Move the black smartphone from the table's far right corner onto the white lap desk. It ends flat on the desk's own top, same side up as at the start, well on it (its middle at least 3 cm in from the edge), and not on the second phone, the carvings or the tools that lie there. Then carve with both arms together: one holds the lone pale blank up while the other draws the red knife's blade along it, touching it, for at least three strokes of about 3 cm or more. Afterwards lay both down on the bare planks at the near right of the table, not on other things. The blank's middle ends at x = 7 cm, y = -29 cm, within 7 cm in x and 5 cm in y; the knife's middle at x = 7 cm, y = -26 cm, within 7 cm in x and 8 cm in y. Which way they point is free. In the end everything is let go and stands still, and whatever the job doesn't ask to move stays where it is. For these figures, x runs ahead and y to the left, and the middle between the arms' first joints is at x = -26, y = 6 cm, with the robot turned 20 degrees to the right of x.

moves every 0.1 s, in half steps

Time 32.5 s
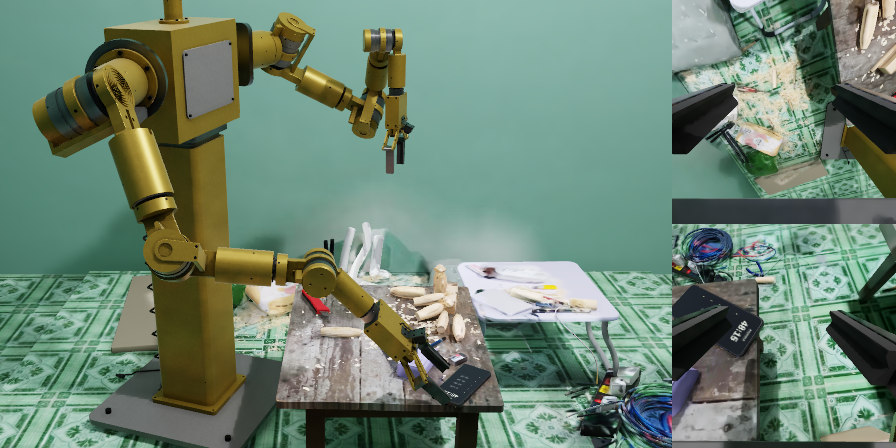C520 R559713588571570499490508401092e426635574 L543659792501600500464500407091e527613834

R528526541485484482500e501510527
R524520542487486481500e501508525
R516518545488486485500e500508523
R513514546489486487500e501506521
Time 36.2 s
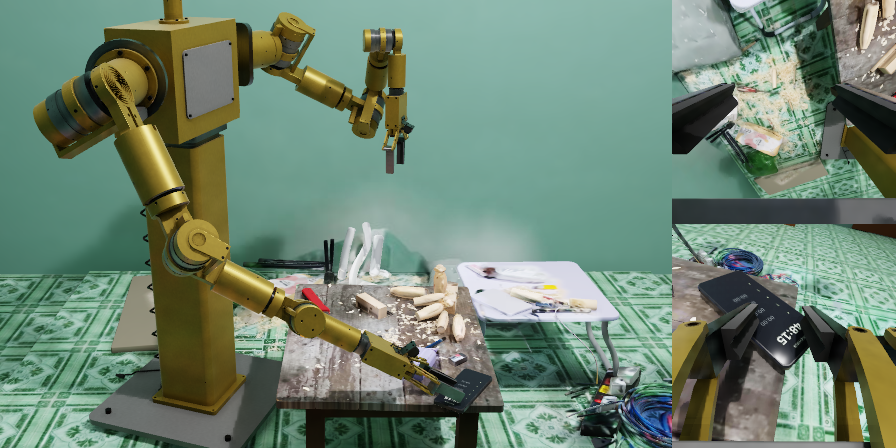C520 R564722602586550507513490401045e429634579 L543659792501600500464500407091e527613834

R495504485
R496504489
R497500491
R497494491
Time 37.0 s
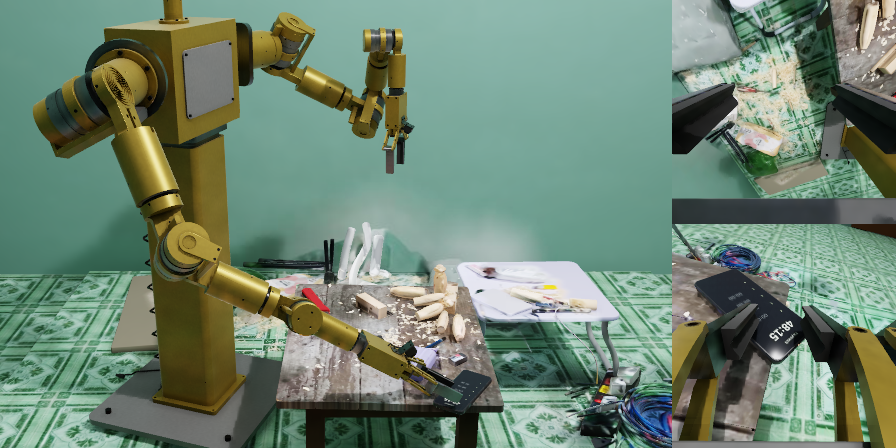C520 R562721599586551506514488402045e426635575 L543659792501600500464500407091e527613834

hold
hold
hold
R495498493500500500540
R491496488500500500540
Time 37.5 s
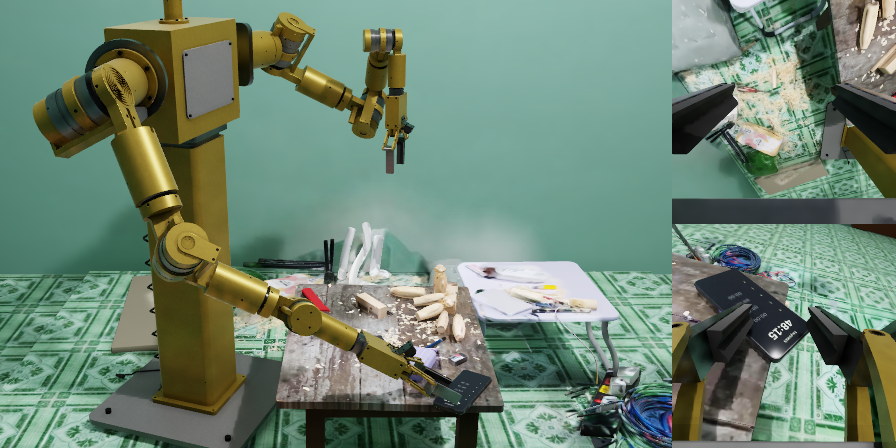C520 R561720598586551506514488402066e425635574 L543659792501600500464500407091e527613834

R490498484500500500533
R491498486500500500514
R493498488
R494498489
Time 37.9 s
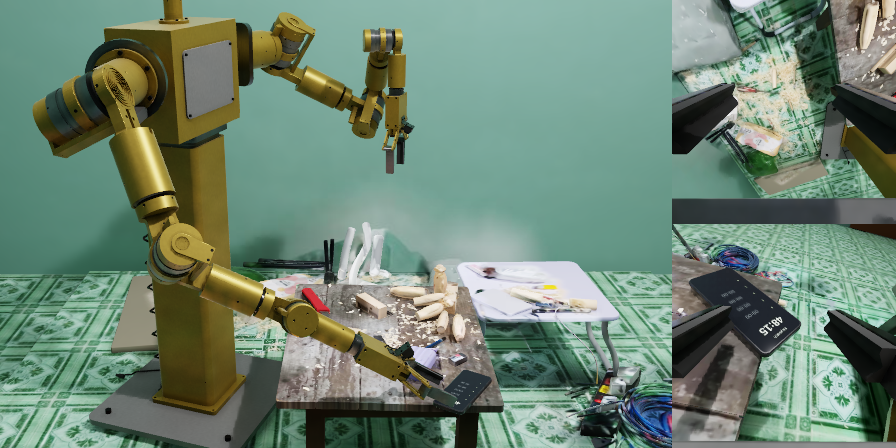C520 R560719595586551506514488402089e423635572 L543659792501600500464500407091e527613834

R494498489
R493498492
R495498491
R494500494
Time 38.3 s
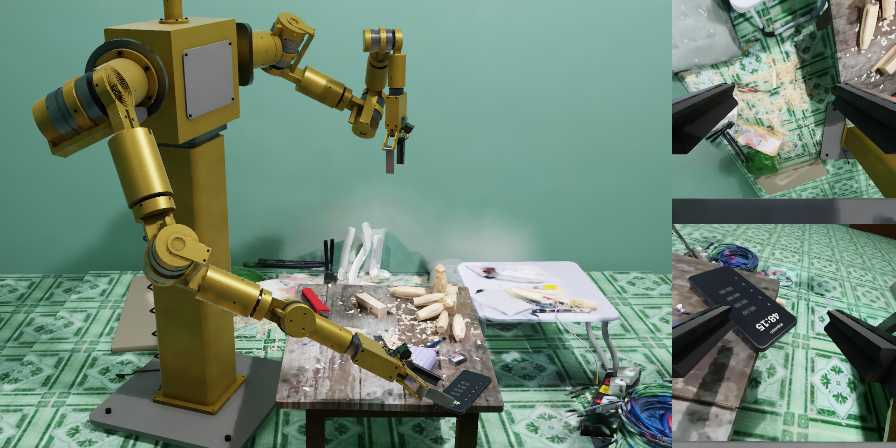C520 R558719594586551506514488402089e422635570 L543659792501600500464500407091e527613834

R496500495
R496500495
R498498494
R498498494
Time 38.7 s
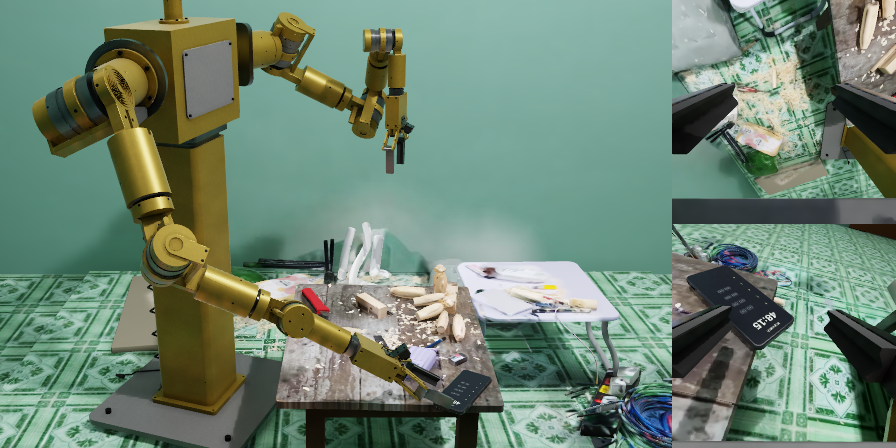C520 R558719593586551506514488402089e421634569 L543659792501600500464500407091e527613834

R496500495
R496500495
R496500495
R499498496
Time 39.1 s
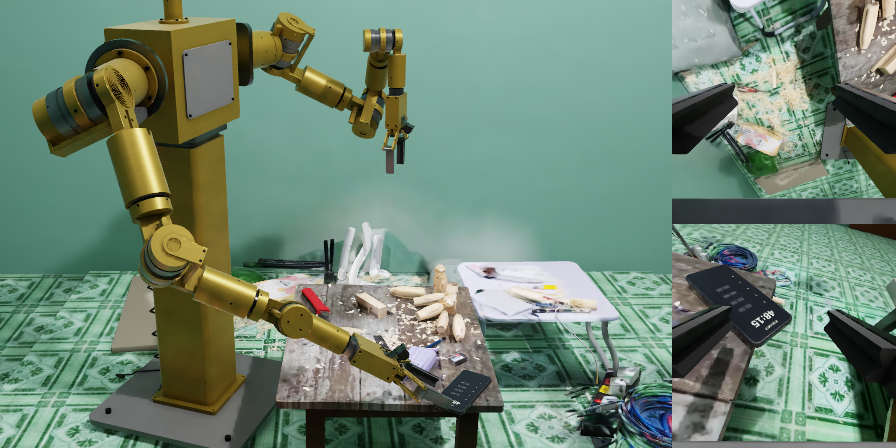C520 R557719592586551506514488402089e420634568 L543659792501600500464500407091e527613834

R498500494
R496500495
R496498495
R497498497
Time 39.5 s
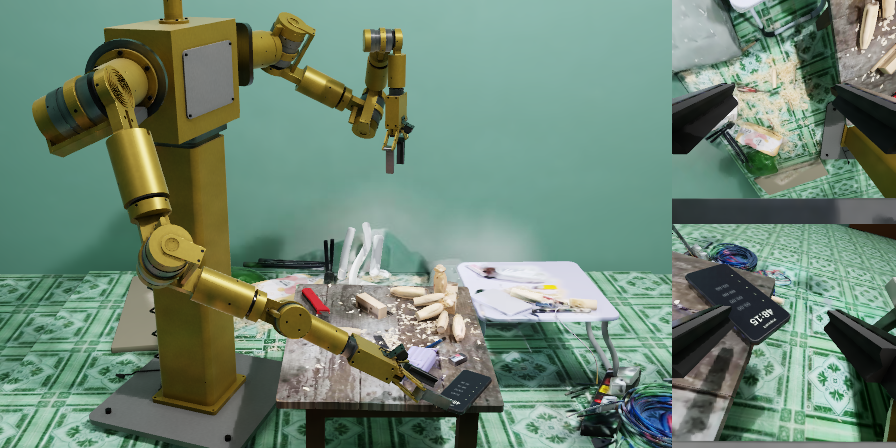C520 R557719592586551506514488402089e420634567 L543659792501600500464500407091e527613834

R498500494
R499500496
hold
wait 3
R500500500502500499500e499498498
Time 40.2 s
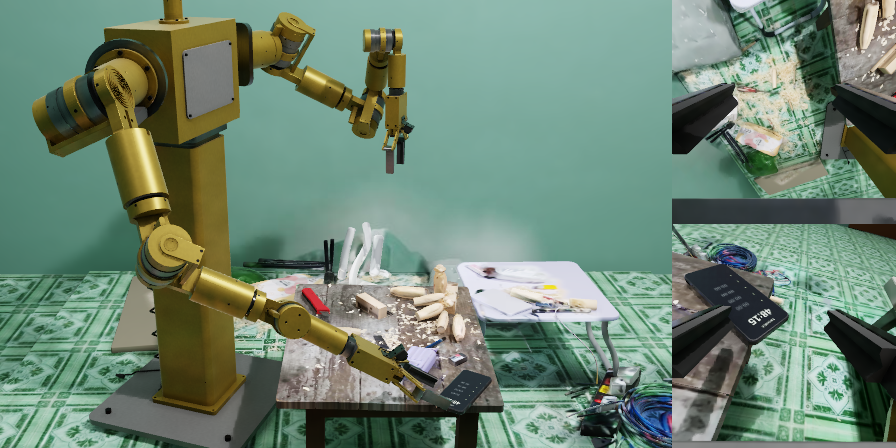C520 R556718591586551506514489402089e420634567 L543659792501600500464500407091e527613834

R500502500506504500500e502500499
R501502497511506500500e501500502
R501502502515508501500e503500501
R502502499520512501500e501500504
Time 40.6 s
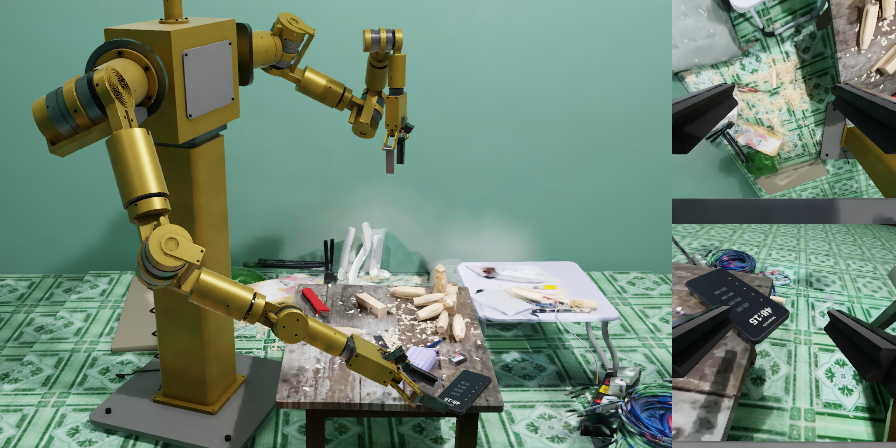C520 R556719591586551506508498400089e420634567 L543659792501600500464500407091e527613834

R501504502523514500500e503500503
R502504499528518501500e504500505
R503506501532518501500e506498504
R504504501534518500500e507496502
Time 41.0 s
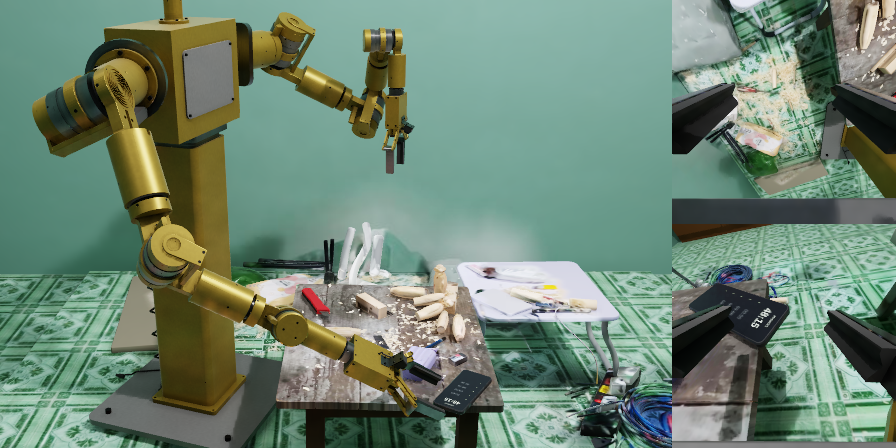C520 R556721590586551506494521402089e420634568 L543659792501600500464500407091e527613834

R502506499535522502500e504500505
R503504501537522502500e503502508
R501506502540522500500e506498504
R504506499540522500500e506500504
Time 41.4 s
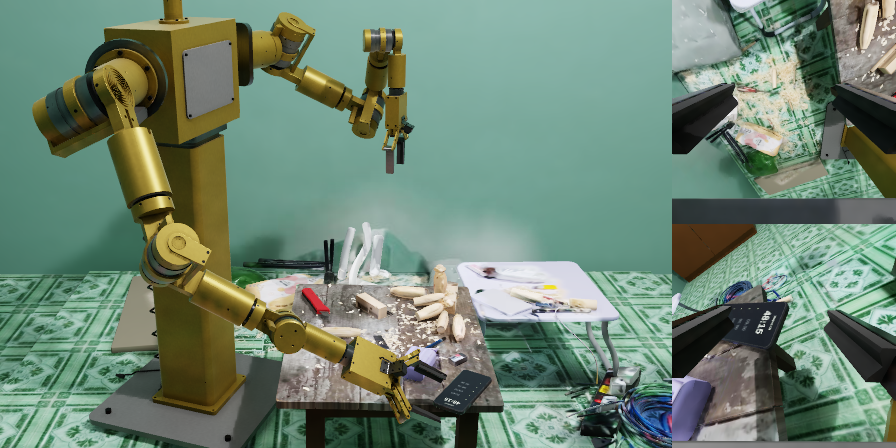C520 R556722590587550506477550416089e421634569 L543659792501600500464500407091e527613834

R504504501541524502500e505500507
R503502501539522501500e503502508
R503504501540522500500e505500507
R502506499539522503500e506500506
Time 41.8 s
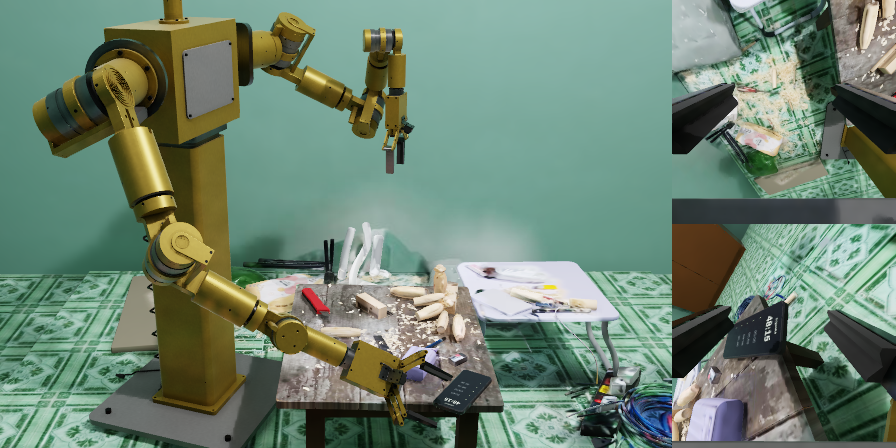C520 R557723590587549506463572441089e422634570 L543659792501600500464500407091e527613834

R504502501539522501500e505500507
R504502501536520500500e505500507
R503504501535518502500e504500505
R503502501532516501500e503500503
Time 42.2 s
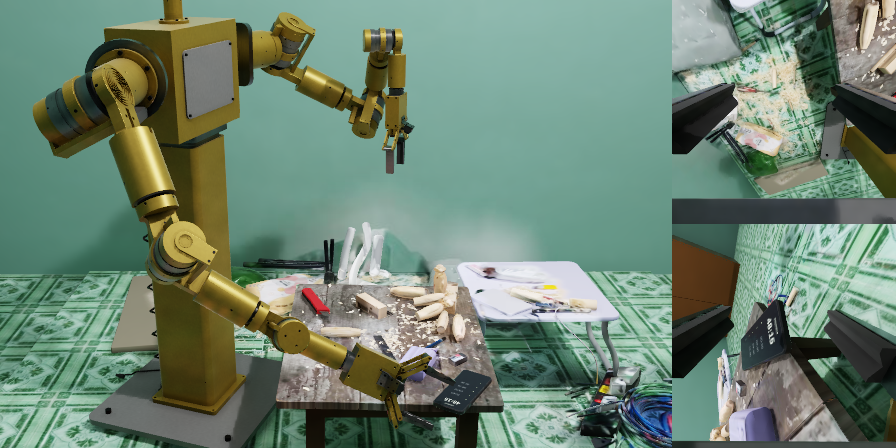C520 R557724590587548506455584470089e423634571 L543659792501600500464500407091e527613834

R503500501530516500500e501500504
R503500501526514501500e503500503
R502500499522512501500e503500503
R502500499516508498500e503500503
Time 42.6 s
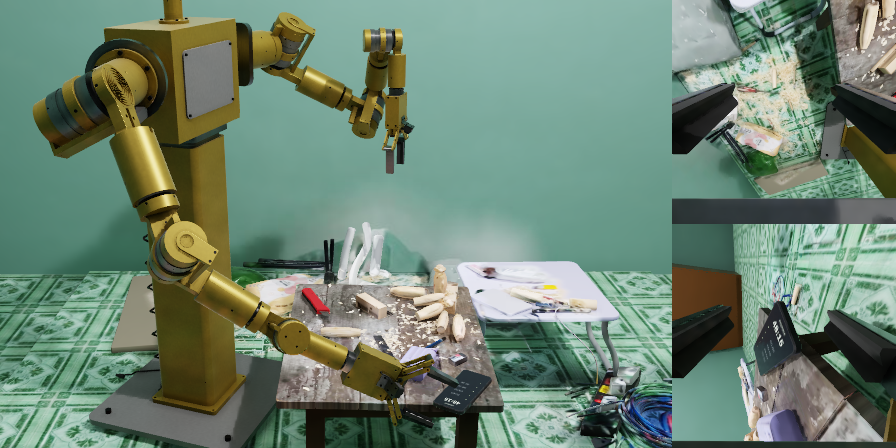C520 R558724590588547506453588491089e424634572 L543659792501600500464500407091e527613834

R501502502513506500500e503500501
R501500502506504500500e500500500
Re500500500
hold
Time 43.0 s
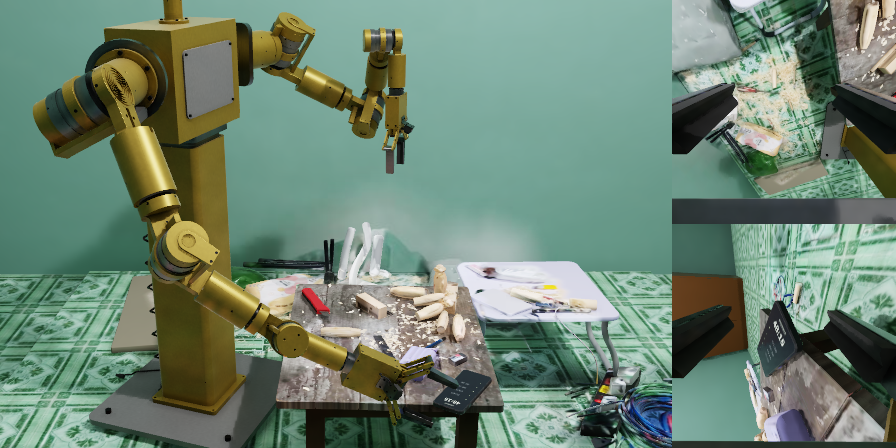C520 R558724590588547506453588496089e424634572 L543659792501600500464500407091e527613834

hold
hold
hold
R511502500e512496509
R528506507e540490534
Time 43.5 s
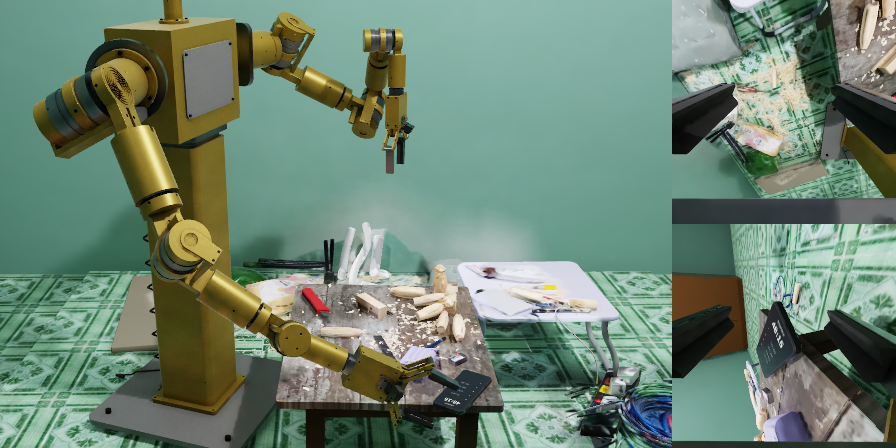C520 R559725590588547506453588496089e426634574 L543659792501600500464500407091e527613834

R538508518e558482554
R532504524e549482548
R516498520e523492523
R505496507
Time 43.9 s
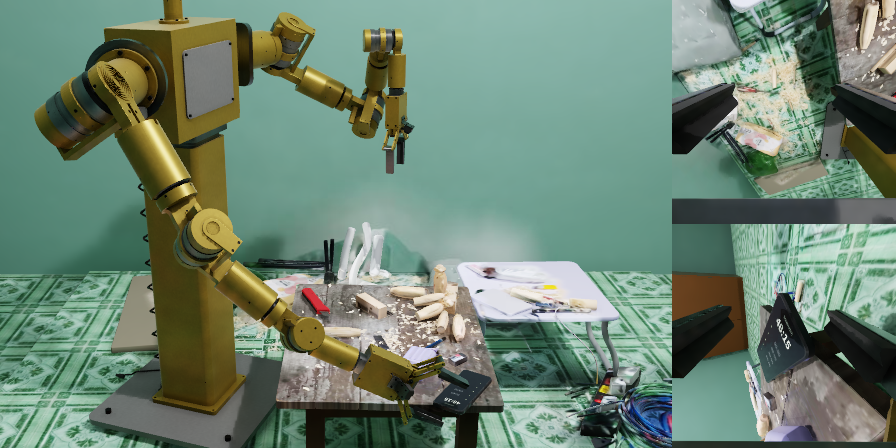C520 R564726594588547506453588496089e434631582 L543659792501600500464500407091e527613834

hold
hold
hold
hold
R499498498500500500460
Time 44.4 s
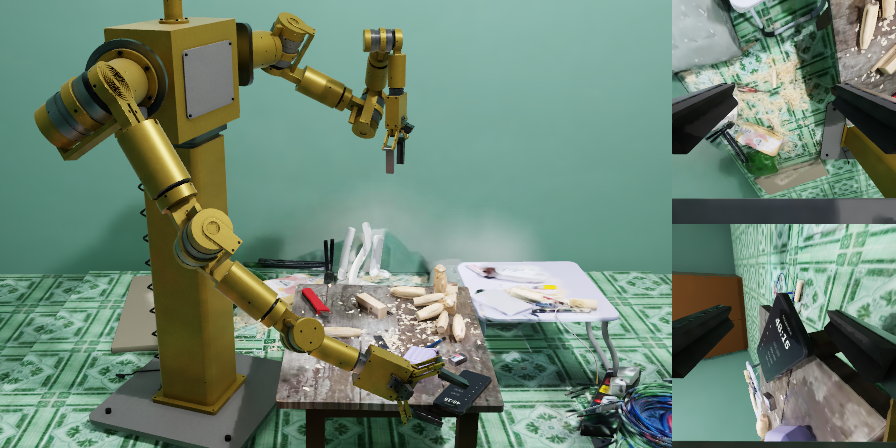C520 R564726594588547506453588496084e434631581 L543659792501600500464500407091e527613834

R501496496500500500460
R501498496500500500460
R499496498500500500460
R501496502500500500460
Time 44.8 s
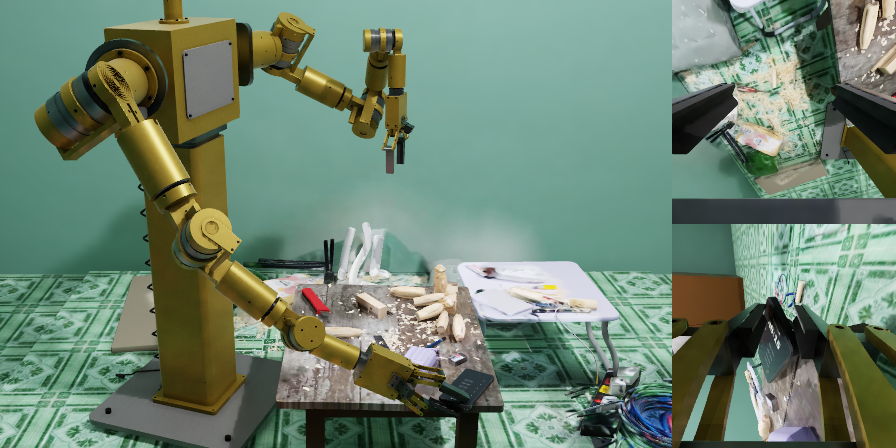C520 R564725593588547506454588496021e433631580 L543659792501600500464500407091e527613834

R500496500500500500471
R500488500500500500488
R499484498500500500489
R497478499500500500489
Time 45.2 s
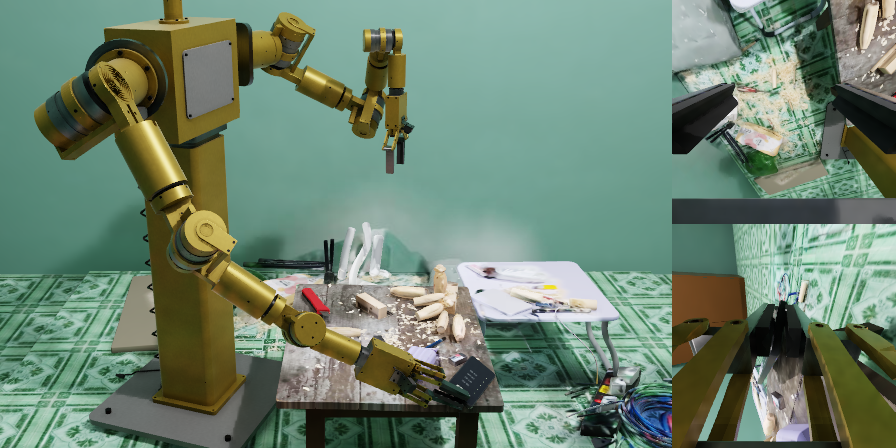C520 R565722593588547506454589496011e431632577 L543659792501600500464500407091e527613834

R497474499
R497472499
R499474498
R499472498
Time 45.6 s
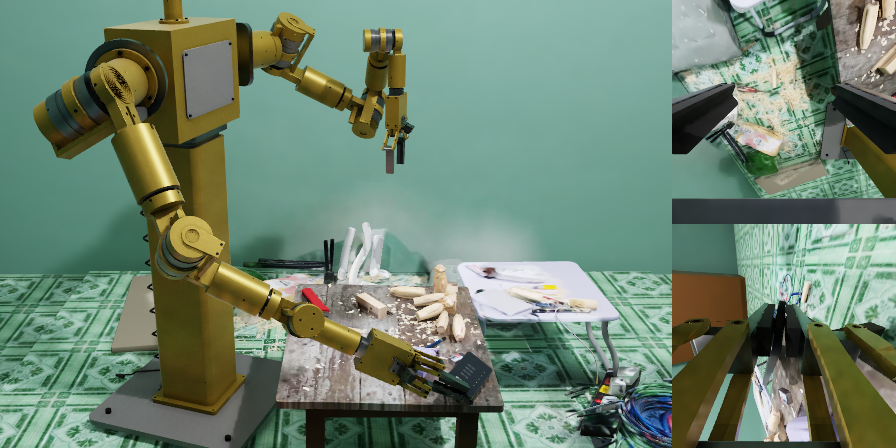C520 R564716593588547506453588495010e427632572 L543659792501600500464500407091e527613834

R499472498
R497472499
R497472499
R499484498
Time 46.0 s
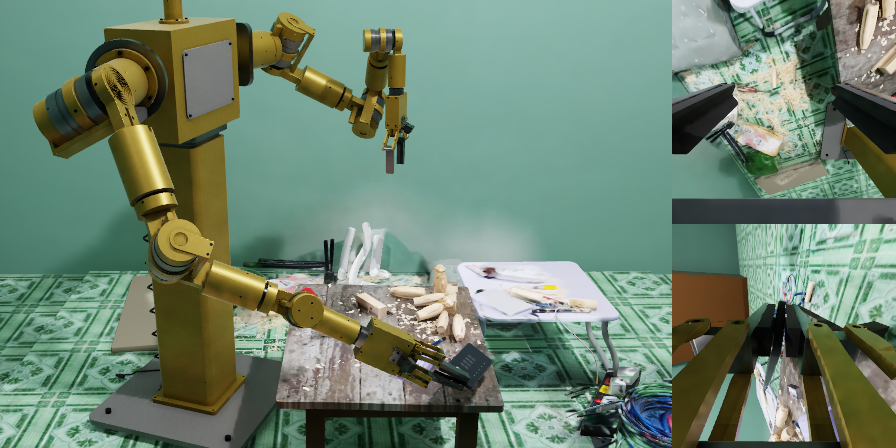C520 R564711593588547506453588495010e424633569 L543659792501600500464500407091e527613834

R500496500
hold
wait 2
R498498511e499500498
R495492540500494500490e497504503
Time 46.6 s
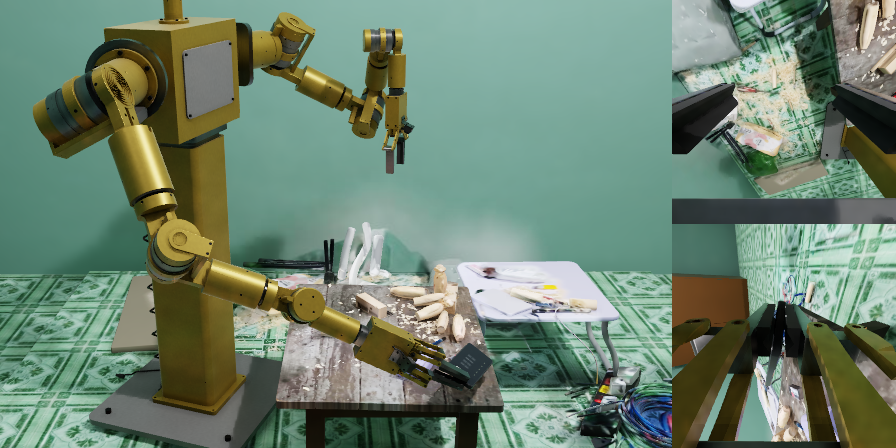C520 R564710594588547506453588495010e424633569 L543659792501600500464500407091e527613834

R492482577499486498490e490510508
R484476608504484499491e486516514
R475468637503478497490e482520519
R469454654506474494491e477524523
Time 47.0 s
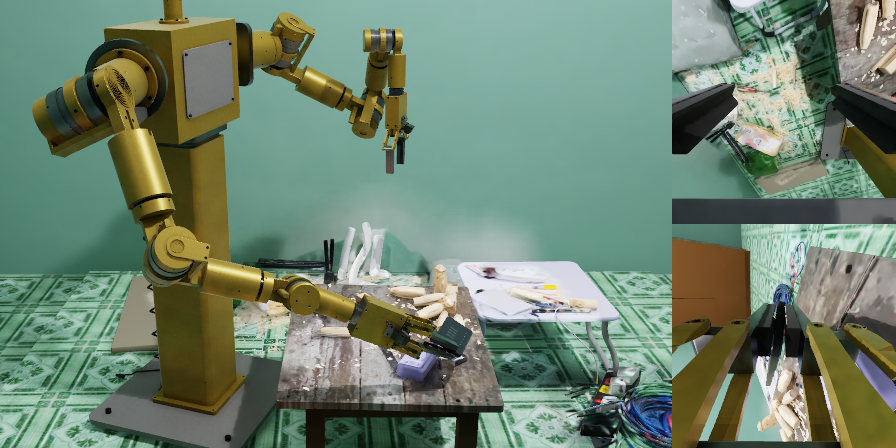C520 R560704619587545520457589488010e421636571 L543659792501600500464500407091e527613834

R457444662508474493491e473526525
R449432665508472493491e473526527
R444420663507470489491e472524527
R441414649509474488491e472522527
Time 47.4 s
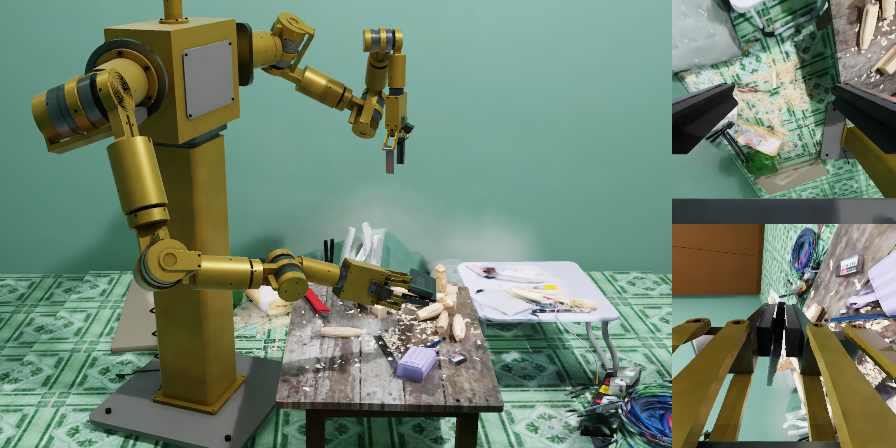C520 R550688653584537540467593483010e415641577 L543659792501600500464500407091e527613834

R438412635507474489491e473520527
R442416615506476487491e476518522
R450422591509482488491e479514518
R459442564505486492491e484510514
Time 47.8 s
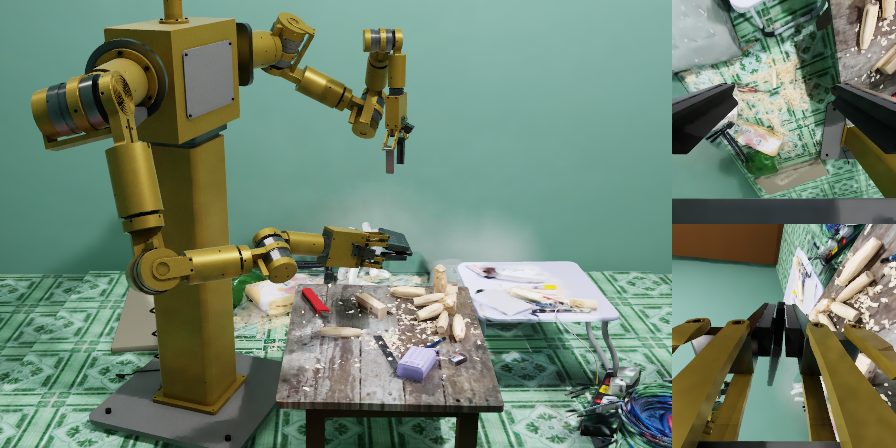C520 R539671676579528555478596482010e411644581 L543659792501600500464500407091e527613834

R475464537502492495491e490506508
R492486513e497502503
R499496503
hold
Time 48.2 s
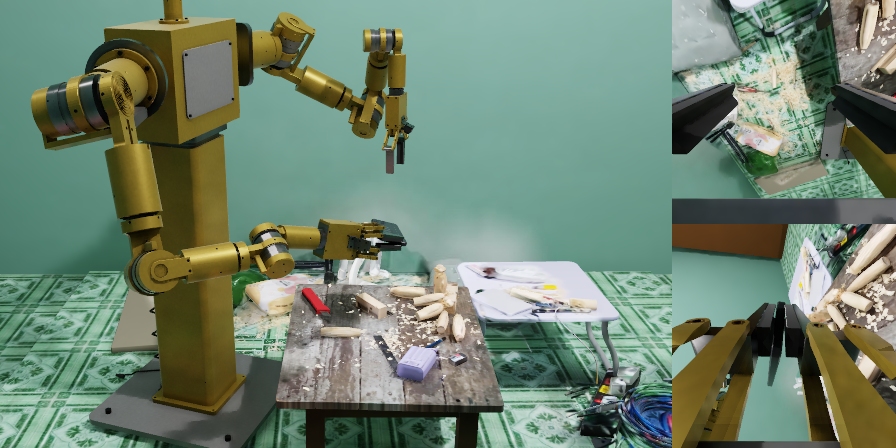C520 R536668679578526557480596483010e410645582 L543659792501600500464500407091e527613834

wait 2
L499502492498502501500e499500498
L497506474494510502500e501502496
L494512447491520503500e501502491
L490514425487526505500e501502485
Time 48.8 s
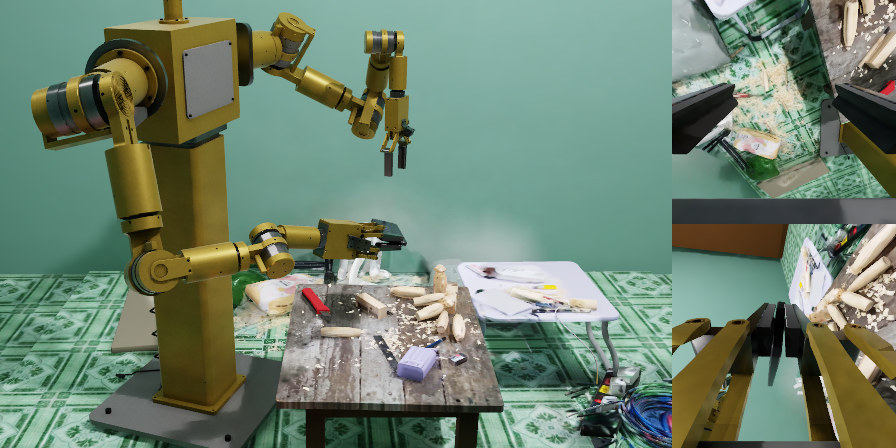C520 R536668679578526557480596483010e410645582 L542660784499600493454494411091e527613833

L489516404481532505500e502504482
L485518388477538502500e501506480
L482518379475542501500e500506477
L481516371473544501500e501506474
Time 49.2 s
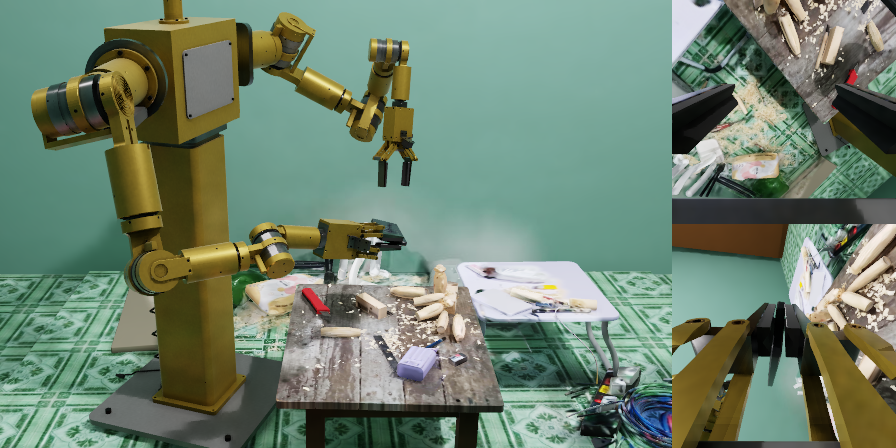C520 R536668679578526557480596483010e410645582 L539664758492597476430478433091e528614828

L479512367471544498500e501506472
L481508366470544494500e501506472
L483506372469540492500e499506473
L485502376471536489500e499506475
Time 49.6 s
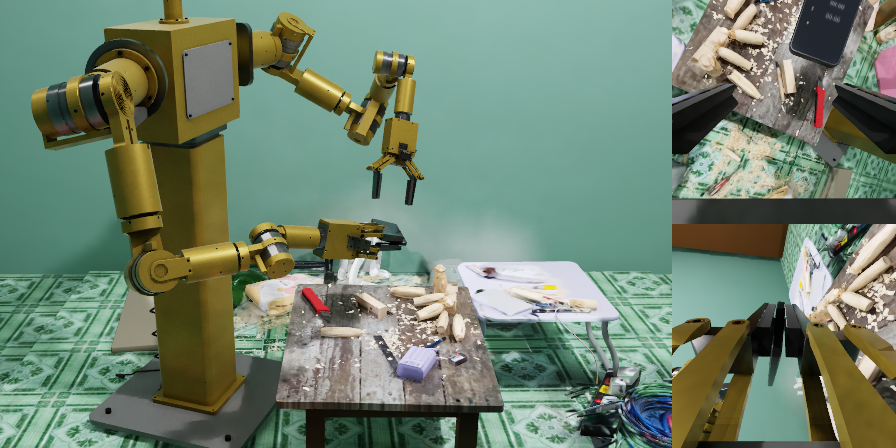C520 R536668679578526557480596483010e410645582 L536665729487589457411470466091e528615823

L485502388473534489500e499506475
L488502402474530488500e498506477
L491500416478524487500e497504480
L493498432483520489500e498502482
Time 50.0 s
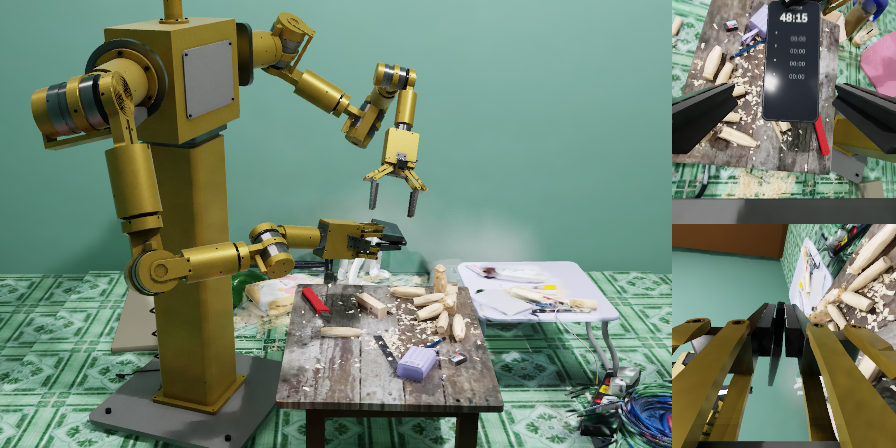C520 R536668679578526557480596483010e410645582 L534665708485582445403476491091e528616818

L495498451487514492500e499502485
L499500473492508495500e500502494
L497502492e501500496
hold
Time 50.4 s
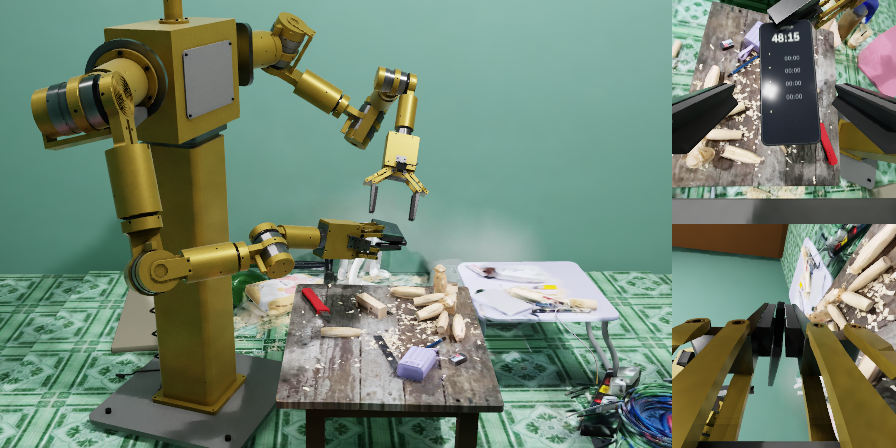C520 R536668679578526557480596483010e410645582 L534665703484579441402479498091e527617816

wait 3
L496516489505498502500e498502484
L485546469510494505500e494508460
L478550463510494503500e491510457
L484526480e494506479
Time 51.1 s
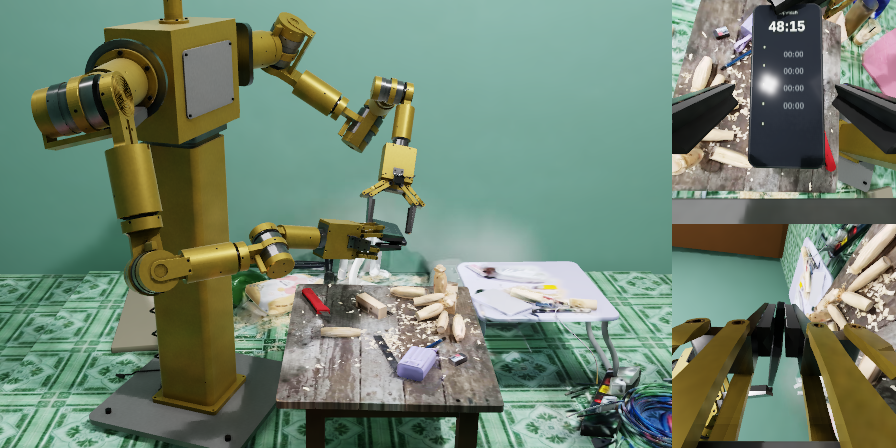C520 R536668679578526557480596483010e410645582 L531672698484582445403477493091e526618811

L494504496
hold
hold
hold
L503500501501500502464
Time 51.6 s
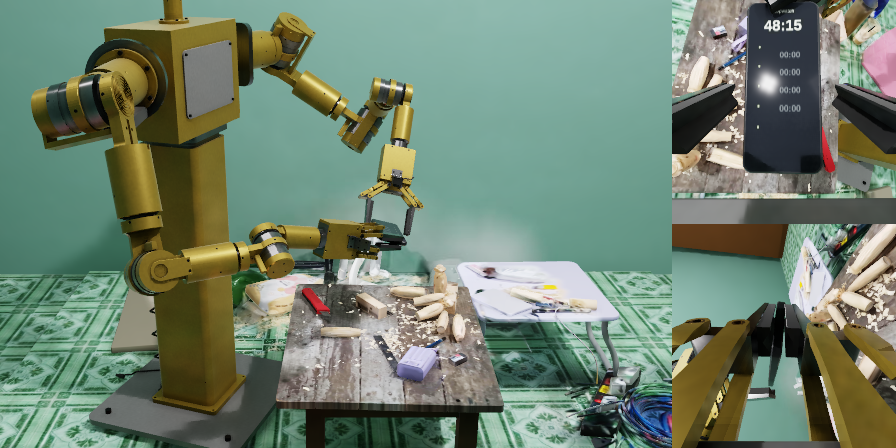C520 R536668679578526557480596483010e410645582 L531673698484582446403476493086e526618810

L503500501501500502464
L503498501501500502474
L503500501501502502486
L502500499500500500486
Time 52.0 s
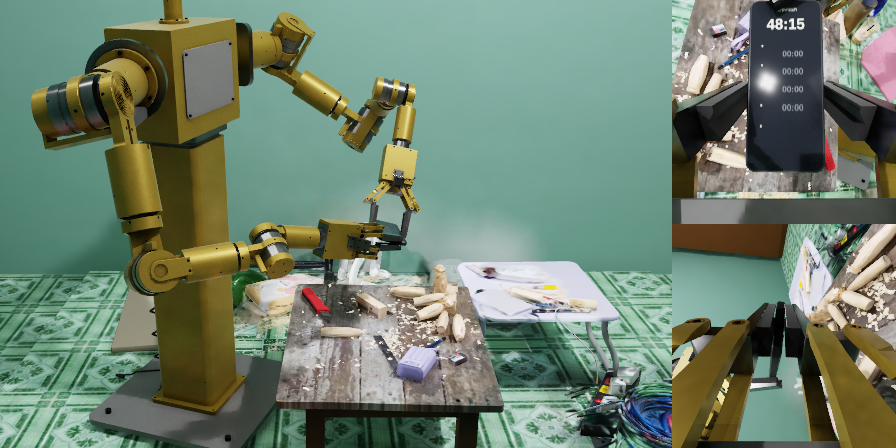C520 R536668679578526557480596483010e410645582 L531673698483582446403476493070e527617810

L500500500500500500486
hold
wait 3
R500500500500500500540
R500498500500500500540
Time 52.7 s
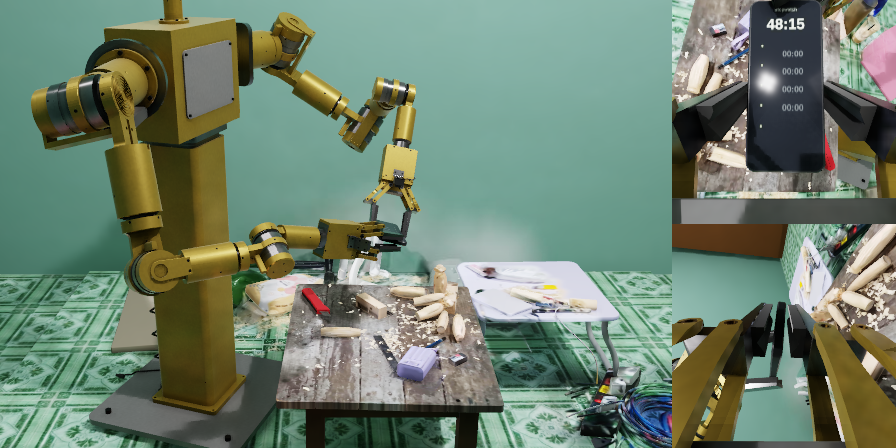C520 R537668679578526557480596483026e410645582 L531673698483583446403476493070e527617810

R500498500500500500540
R500500500500500500529
R500500500501500502515
R500500500501500502507
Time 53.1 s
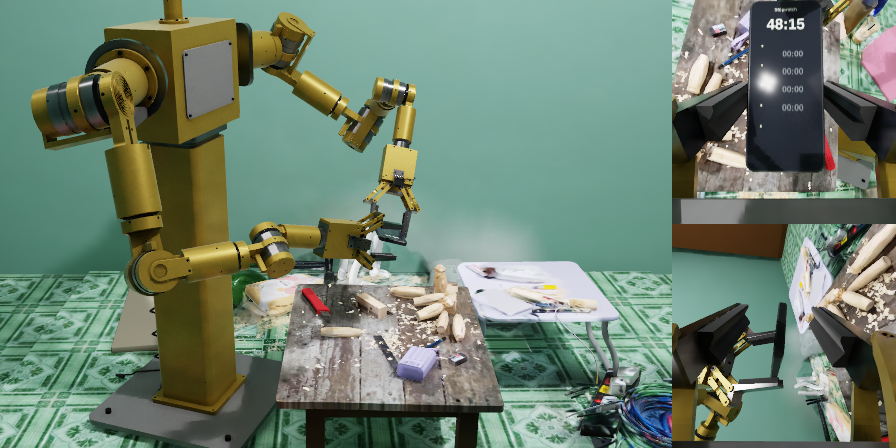C520 R537668679578527557479596483064e410645582 L531673698483583446403476493070e527617810

hold
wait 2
L519504500500494500490e500502500
L574516499500476500490e495508504
L643534508500452500490e490516508
